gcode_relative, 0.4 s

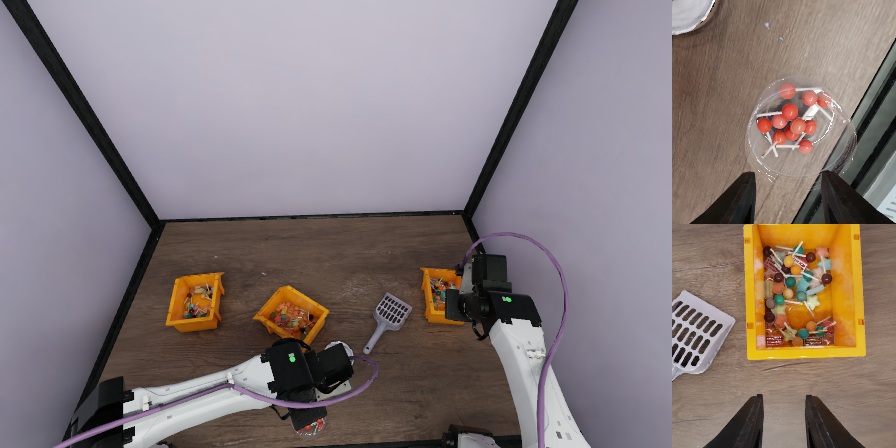R 289 -351 177, 48 -8 -87, -16 -99 0, 21. L 110 13 109, 2 -6 -100, -93 -36 1, 34. Camera -55 -30 873, 66 -5 -75, -5 -100 1

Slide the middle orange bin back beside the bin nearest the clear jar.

T1 G91 G1 X0.0 Y0.0 Z0.0 A0.1 B0.0 C0.1 S21.5
T2 G91 G1 X61.9 Y88.4 Z0.8 A-6.3 B-1.2 C-4.0 S52.2
